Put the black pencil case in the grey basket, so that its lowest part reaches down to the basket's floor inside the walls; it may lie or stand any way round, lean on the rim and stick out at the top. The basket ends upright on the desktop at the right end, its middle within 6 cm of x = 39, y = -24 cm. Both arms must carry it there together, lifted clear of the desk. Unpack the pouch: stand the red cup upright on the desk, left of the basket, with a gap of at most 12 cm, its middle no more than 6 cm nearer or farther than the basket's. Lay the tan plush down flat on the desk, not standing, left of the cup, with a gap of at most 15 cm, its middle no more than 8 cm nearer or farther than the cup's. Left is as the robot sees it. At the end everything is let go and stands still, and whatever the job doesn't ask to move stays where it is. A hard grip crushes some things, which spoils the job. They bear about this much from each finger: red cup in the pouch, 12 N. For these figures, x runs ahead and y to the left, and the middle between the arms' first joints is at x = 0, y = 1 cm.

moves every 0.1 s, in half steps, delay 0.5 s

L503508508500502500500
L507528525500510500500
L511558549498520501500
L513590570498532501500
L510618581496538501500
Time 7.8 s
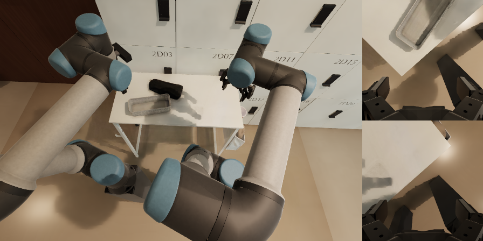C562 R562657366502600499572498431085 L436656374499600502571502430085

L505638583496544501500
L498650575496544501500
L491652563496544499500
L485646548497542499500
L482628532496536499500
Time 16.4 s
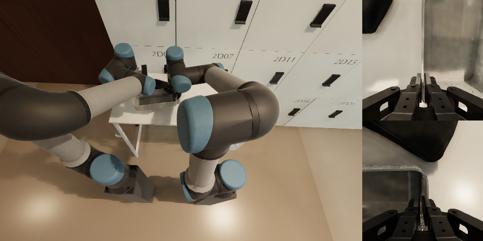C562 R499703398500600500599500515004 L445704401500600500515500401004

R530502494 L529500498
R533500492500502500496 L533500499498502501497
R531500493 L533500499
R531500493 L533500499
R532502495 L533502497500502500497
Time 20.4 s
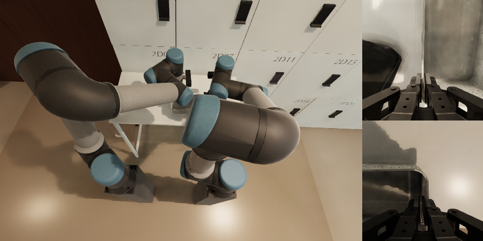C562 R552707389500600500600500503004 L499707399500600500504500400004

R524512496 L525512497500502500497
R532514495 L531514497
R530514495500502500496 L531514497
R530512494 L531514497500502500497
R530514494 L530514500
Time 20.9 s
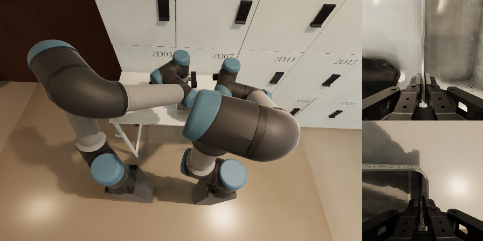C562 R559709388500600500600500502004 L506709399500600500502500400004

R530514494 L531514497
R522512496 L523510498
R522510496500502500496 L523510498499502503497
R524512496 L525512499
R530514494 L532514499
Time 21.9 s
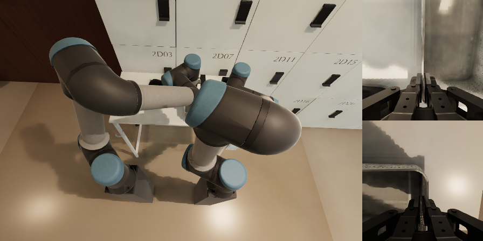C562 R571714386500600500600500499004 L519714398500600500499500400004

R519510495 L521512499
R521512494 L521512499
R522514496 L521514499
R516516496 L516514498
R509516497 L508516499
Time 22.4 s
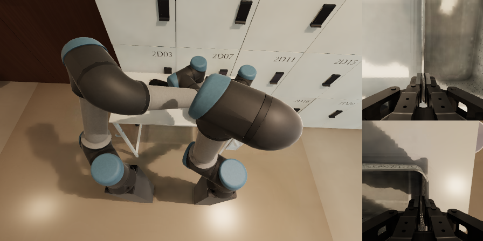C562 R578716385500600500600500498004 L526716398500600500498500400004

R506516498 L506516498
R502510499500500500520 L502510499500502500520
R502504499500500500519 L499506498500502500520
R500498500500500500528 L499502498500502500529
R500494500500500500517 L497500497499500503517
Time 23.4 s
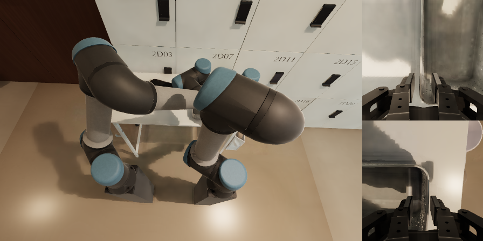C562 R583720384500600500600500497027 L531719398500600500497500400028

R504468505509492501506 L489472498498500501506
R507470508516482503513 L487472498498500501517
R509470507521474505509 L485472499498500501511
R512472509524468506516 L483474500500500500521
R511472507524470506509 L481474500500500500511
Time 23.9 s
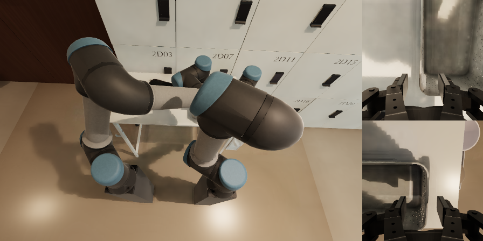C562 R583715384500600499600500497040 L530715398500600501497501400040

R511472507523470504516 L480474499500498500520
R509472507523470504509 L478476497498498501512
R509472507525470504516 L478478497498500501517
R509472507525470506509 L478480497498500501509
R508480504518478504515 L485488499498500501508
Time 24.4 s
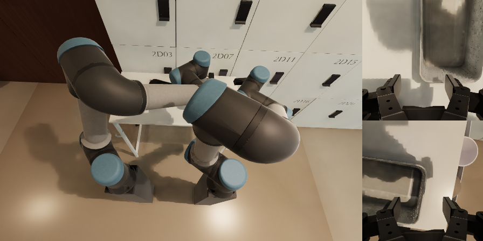C562 R584709385496599512599503514057 L527708398500600500496500400061

R505488502510486503508 L490496497
R501494502504494501507 L495502498
R501492504504494501500 L495502498
R501492504506494500500 L495502498
R501492504506494500500 L497504497
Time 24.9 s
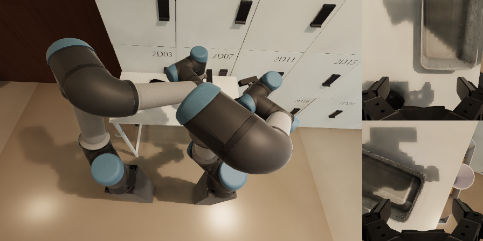C562 R587703386487595527593502537077 L524703398500600500497500400085

R501492504506494500500 L497502497
R501492504505494502500 L497502497
R503494503505494502500
R503494503504496501500
R501494504
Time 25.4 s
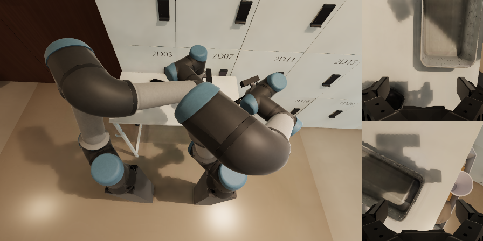C562 R587701386484594530590501543085 L523702398500600500497500400085

R499496503
hold
hold
hold
hold
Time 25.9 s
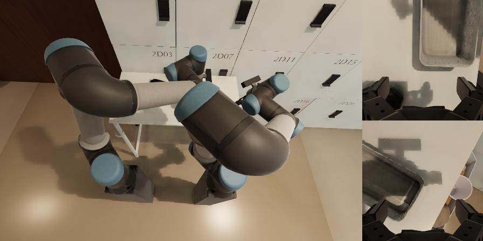C562 R588700386482593532589501547085 L523703398500600500497500400085

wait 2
L492498507502498499500
L468492522502492499500
L428482543500484500500
L386472562499474498500
L348464574499466498500
L313458578501460497500
L283452570501454497500
L257450556501450496500
L236446536501446496500
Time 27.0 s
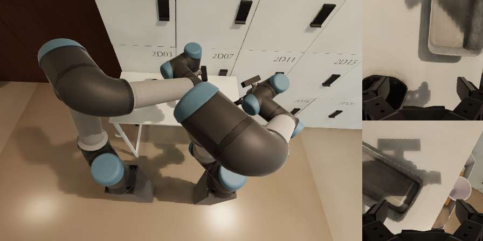C562 R588700386483593533588500547085 L515701403500600500503500400085

L225446510501444497500
L221446482503442497500
L228448454503442497500
L240450428503442497500
L260452406501444497500
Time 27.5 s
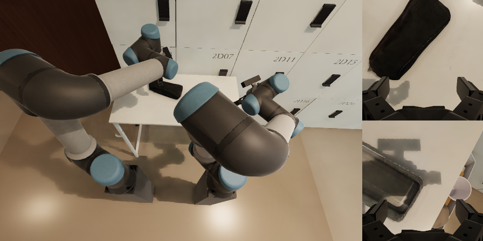C562 R588700386483593533588500547085 L468691418503600501537500407085

L281458390501446497500
L310462382502450499500
L340468381502456499500
L373472389502462499500
L401478404502468499500
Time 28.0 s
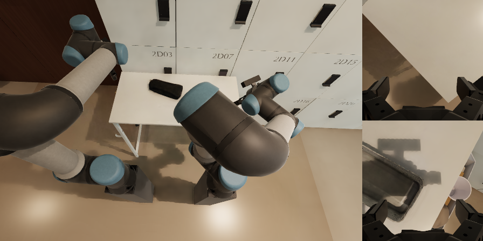C562 R588700386483593533588500547085 L407679410504600504574500433085

L432484425502476499500
L460490453500486500500
L484496478
L496500495
hold
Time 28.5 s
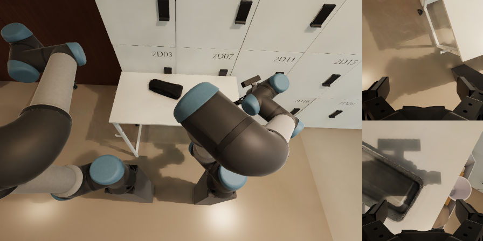C562 R588700386483593533588500547085 L368670385503600507593500464085

hold
hold
R503500503500498500500
R512502509499494503500
R524504519497486503500
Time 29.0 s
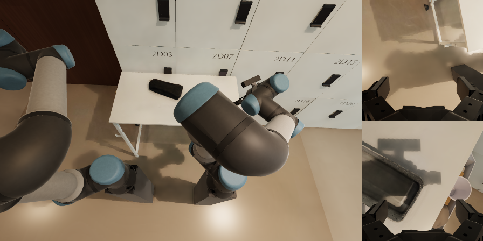C562 R588700386483593533588500547085 L361669376502600508596500472085

R538506529494480506500
R550510539493474509500
R561518546491468512500
R570528551492462513500
R575538556493458517500
R581552558495456521500
R584566561496454525500
R583580559499452526500
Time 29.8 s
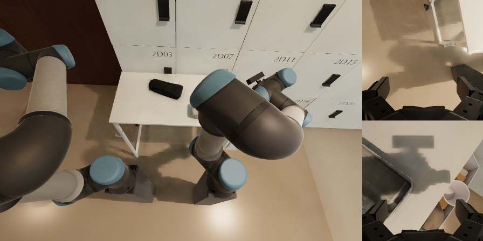C562 R595701392474593526581506559085 L361669376502600508596500472085

R582592555502450529500
R575606549505452532500
R569616543507454536500
R560624536509458537500
R551630528512460538500
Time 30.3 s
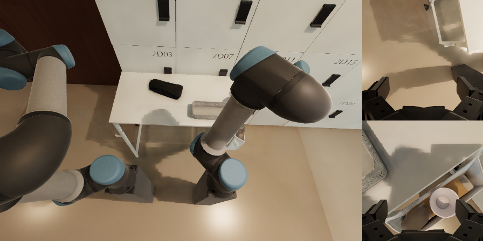C562 R612712405454588510554519582085 L361669376502600508596500472085

R541632519514464539500
R529630511516468539500
R520626503517472536500
R511618496517476534500
R506604494516480532500
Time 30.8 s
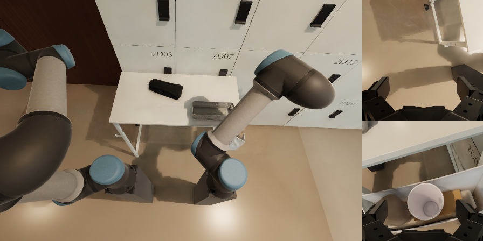C562 R627737416432573493514523596085 L361669376502600508596500472085

R498590490512484528500
R497574491510488522500
R496556489508492516500
R497534492506496511500
R500516494
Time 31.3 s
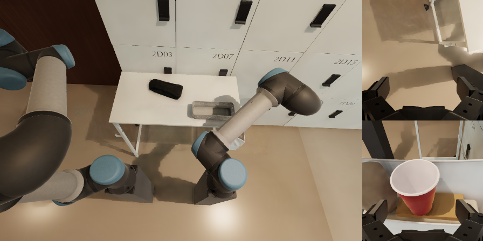C562 R632765418416552482486510598085 L361669376502600508596500472085

R501508497
R501504497
R501504497
R501504497
R501504497
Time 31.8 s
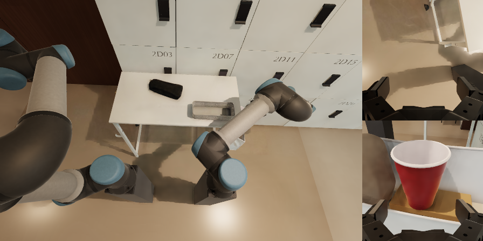C562 R631777416411541479477500597085 L361669376502600508596500472085

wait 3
R490504497
R479508495
R470508494
R475504496
R476502498
R473502497
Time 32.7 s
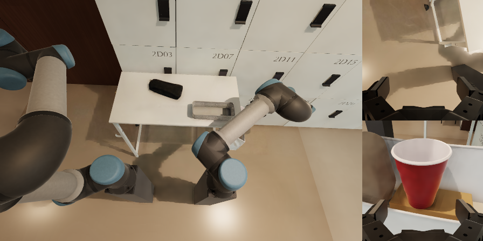C562 R631778416411541479477500597085 L361669376502600508596500472085

R469504496
R469502496
R470504498
R470502498
R470504498
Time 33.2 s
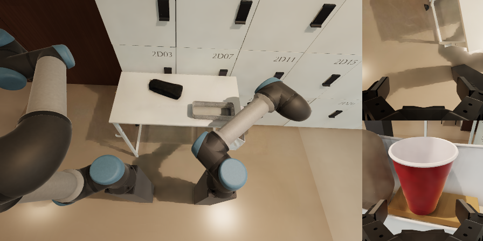C562 R625781414411540479477500597085 L361669376502600508596500472085

R477500500
R478500499
R478498499
R474500499
R476498498
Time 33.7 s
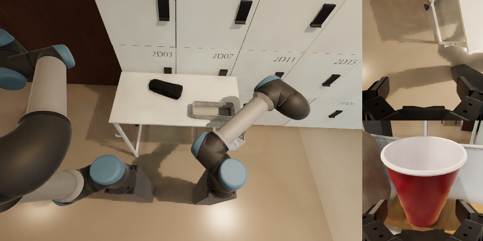C562 R618783413411540479477500597085 L361669377502600508596500472085

R478496499
R480492499
R486484503
R492476503
R499472504
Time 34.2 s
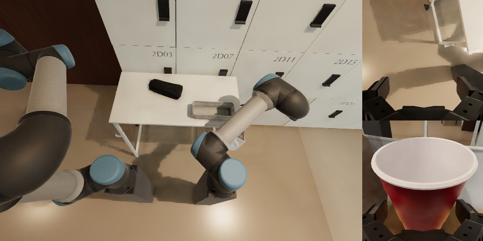C562 R613784411411540479477500597085 L361669377502600508596500472085

R499472504
R499472504
R499472503
R501472502
R501472502
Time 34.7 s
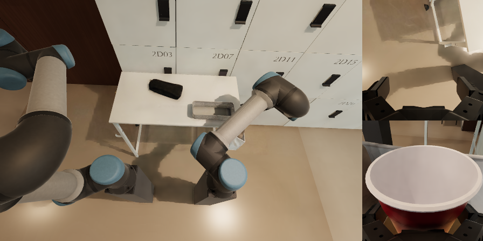C562 R609782411411540479477500597085 L361669377502600508596500472085

R501468502
R501464502
R501460504
R501466504
R506468504
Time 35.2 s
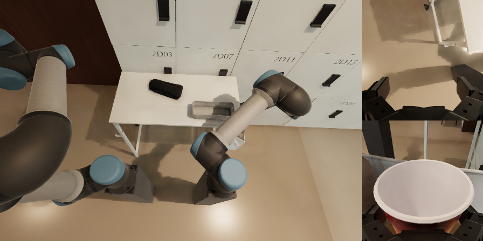C562 R609778411411541479477500597085 L361669377502600508596500472085

R510470503
R517470507
R524472506
R527472509
R524474506
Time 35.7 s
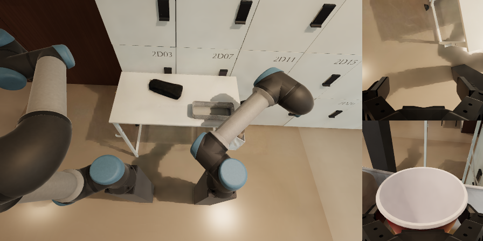C562 R610771411411540479477500597085 L361669377502600508596500472085

R524476508
R524478506
R517482507
R507490502
R503494501
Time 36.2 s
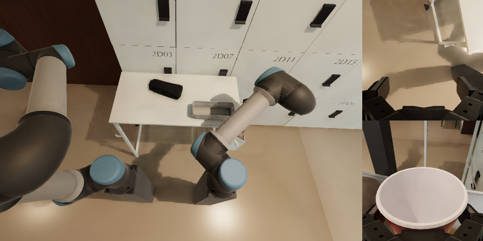C562 R613766412411540479477500597085 L361669377502600508596500472085

R503494503
R503494503
R503494503
hold
hold
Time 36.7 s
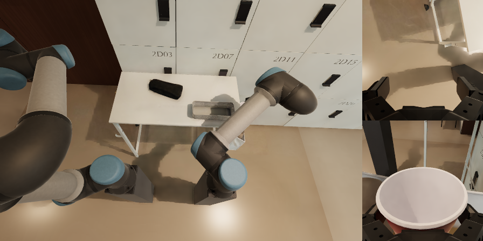C562 R616763412411540479477500597085 L361669377502600508596500472085

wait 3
R504480505
R515422518500502500500
R526344531500506500500
R529272538500508500500
R521230535500510500500
R508216523500508500500
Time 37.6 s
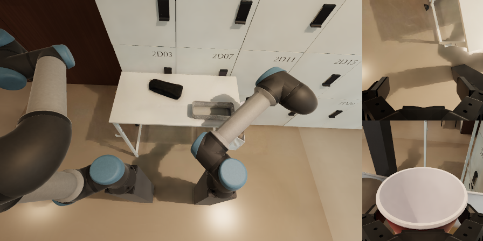C562 R617762413411541479477500597085 L361669377502600508596500472085

R493230509500508500500
R485278499500508500500
R485354495
R492434496
R499484498
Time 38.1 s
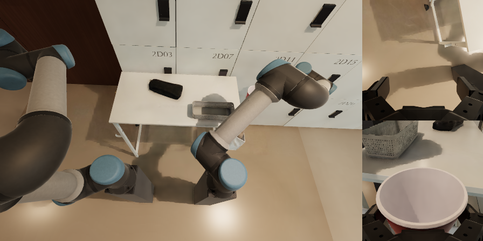C562 R621720419410541483482500598085 L361669377502600508596500472085

hold
hold
hold
hold
R491502505
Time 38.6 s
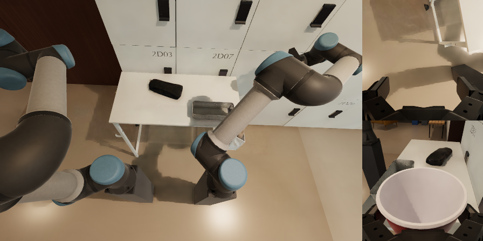C562 R619682419410541487486500599085 L361669377502600508596500472085

R464506513499500498500
R426510525
R384512531498500494500
R347514536498502494500
R315516529499502492500
R287516517500502494500
R267518497
R255518476
R253518451
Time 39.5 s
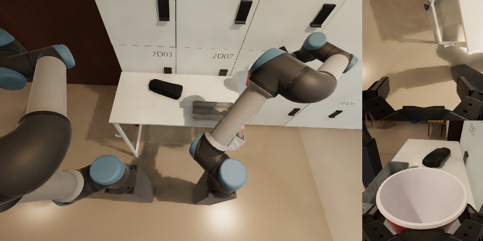C562 R605684424410542487486501599085 L361669377502600508596500472085

R257516428503500501500
R270516407
R289514393503498503500
R316512386502498506500
R344512386500498506500
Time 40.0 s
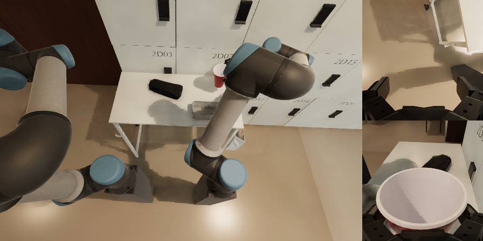C562 R555689424412545488488502599085 L361669377502600508596500472085

R375508396500498506500
R409506418
R445504448
R476502475
R493500492
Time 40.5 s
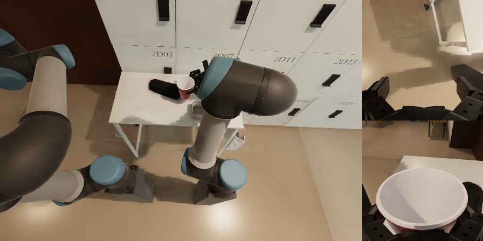C562 R507692402411543488487500599085 L361669377502600508596500472085

R499500496
hold
hold
hold
hold
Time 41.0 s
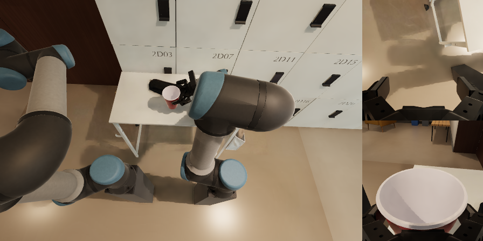C562 R491693389410541488487500599085 L361669377502600508596500472085

R499512498
R500524500
R500534500
R500530500
R502530499
R502532499
R502536499
R500536500
R500536500
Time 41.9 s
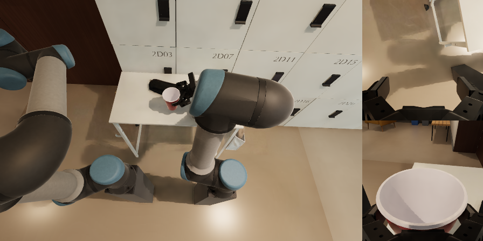C562 R491697389410541488486499599085 L361669377502600508596500472085

R500532500
R502526499
R502522499
R502522499
R500522500
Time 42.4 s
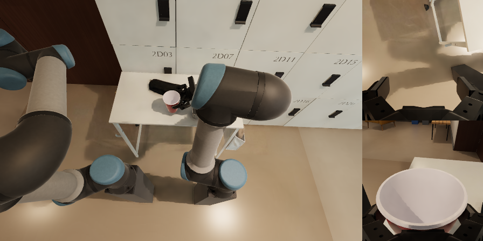C562 R491704389410541488486499599085 L361669377502600508596500472085

R500520500
R500520500
R499526498
R500532500
R499536498
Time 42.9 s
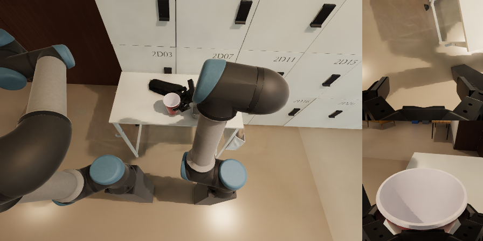C562 R491709389410541488486499599085 L361669377502600508596500472085

R500530500
R508518499
R518508502
R527500503
R529494504
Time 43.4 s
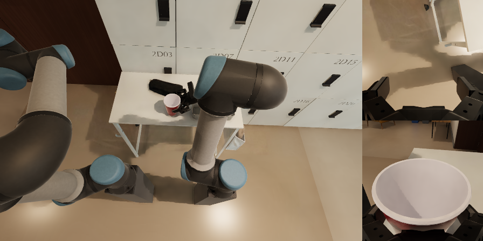C562 R491714389410541488486499599085 L361669377502600508596500472085

R532488506
R530488506
R528486507
R525484506
R524478506
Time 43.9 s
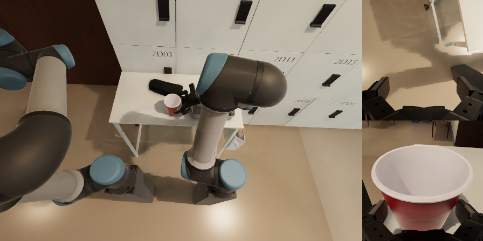C562 R494717389410541488486500599085 L361669377502600508596500472085

R521476505
R517472505
R515470505
R512468504
R512470504
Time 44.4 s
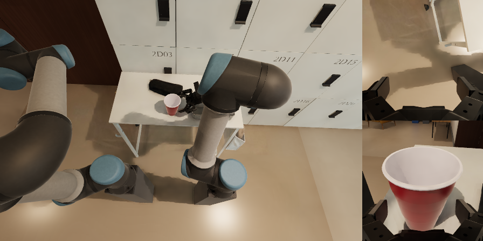C562 R500714390410541487486500599085 L361669377502600508596500472085

R511472502
R510472505
R508482504
R506492504
R503500503
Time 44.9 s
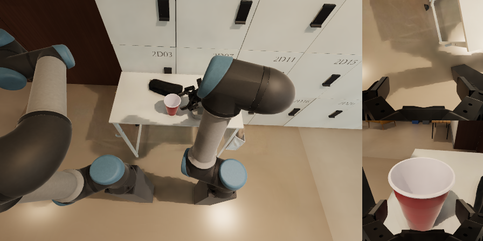C562 R503708390410541487486500599085 L361669377502600508596500472085

hold
hold
R515500512
R549504535
R601508568501502496500
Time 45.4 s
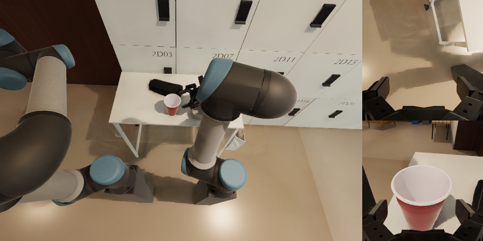C562 R504703390410541488486500599085 L361669377502600508596500472085

R657512594502504493500
R706516604501506491500
R746520598501504491500
R773524578499504492500
R784526550500504494500
R780528522
R756526497499502498500
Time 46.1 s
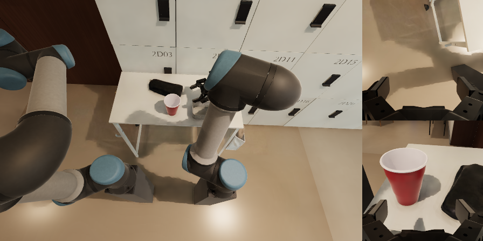C562 R525705403411544489488499599085 L361669377502600508596500472085

R720524478
R668520471
R606514476
R546508487
R511504496
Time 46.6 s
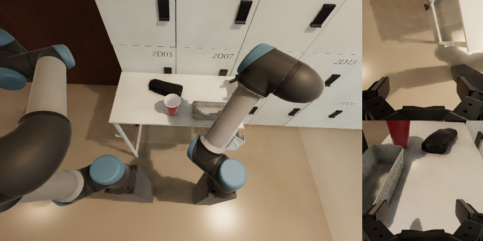C562 R586710416413549492491500600085 L361669377502600508596500472085

hold
hold
hold
hold
hold
